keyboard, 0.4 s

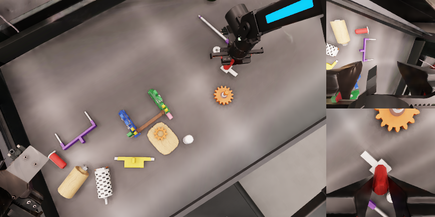R 236 713 307, 0 100 -1, -100 0 -8, 23. L -321 455 -50, -32 88 34, -65 -47 60, 71. Camera 767, -1 98 19, 100 1 0

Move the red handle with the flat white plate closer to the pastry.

R> a43 r60 s43 q8 x23
